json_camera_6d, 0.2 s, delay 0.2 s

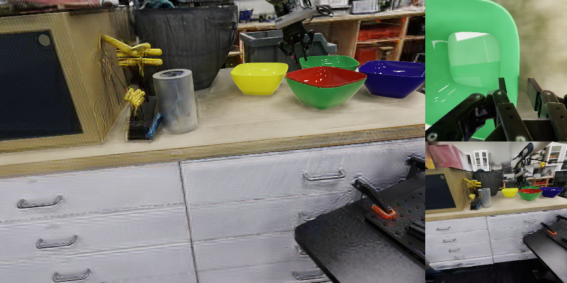R 338 -316 1005, 38 84 39, -91 27 31, 30. Camera 320, -7 -88 -47
{"arm": {"position": [0.338, -0.316, 1.005], "rotation": [-0.151, 0.477, -0.866, -0.911, 0.274, 0.309], "gripper": 0.030}}

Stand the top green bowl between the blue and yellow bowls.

{"arm": {"position": [0.325, -0.365, 0.962], "rotation": [-0.143, 0.480, -0.865, -0.915, 0.269, 0.300], "gripper": 0.073}}
